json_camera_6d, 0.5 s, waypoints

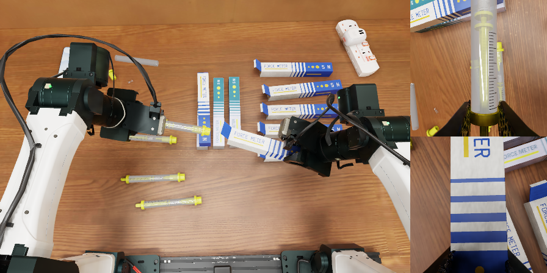R 199 40 668, -47 17 87, 30 -89 34, 32. L -145 -37 653, 32 8 94, -16 99 -3, 21. Camera 801, -1 -34 -94
{"right": {"position": [0.199, 0.040, 0.668], "rotation": [-0.830, -0.418, -0.369, 0.299, -0.892, 0.339], "gripper": 0.032}, "left": {"position": [-0.145, -0.037, 0.653], "rotation": [0.933, 0.145, -0.328, -0.163, 0.986, -0.029], "gripper": 0.021}}

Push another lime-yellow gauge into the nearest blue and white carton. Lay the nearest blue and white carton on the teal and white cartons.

{"right": {"position": [0.197, 0.039, 0.663], "rotation": [-0.833, -0.413, -0.367, 0.307, -0.898, 0.315], "gripper": 0.029}, "left": {"position": [-0.134, -0.038, 0.655], "rotation": [0.936, 0.138, -0.325, -0.156, 0.987, -0.031], "gripper": 0.000}}
